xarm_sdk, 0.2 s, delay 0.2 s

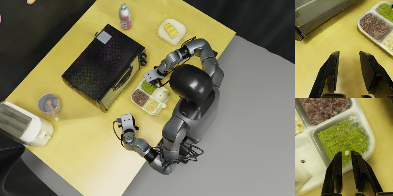R 245 -45 27, 20 43 -88, 91 -42 -1, 13. L 219 184 70, 59 -57 -58, -69 -72 1, 30. Camera -13 325 1232, 18 -23 -96, -79 -62 0
right.set_servo_cartesian([244.8, -44.8, 27.5, -179.6, -28.2, 64.7])
right.set_gripper_position(133)
left.set_servo_cartesian([218.7, 183.9, 69.6, 179.2, -54.5, -43.0])
left.set_gripper_position(312)

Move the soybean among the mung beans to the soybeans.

right.set_servo_cartesian([245.9, -44.5, 25.4, -179.6, -28.8, 64.7])
right.set_gripper_position(0)
left.set_servo_cartesian([218.8, 184.0, 69.7, 179.4, -54.5, -43.2])
left.set_gripper_position(316)
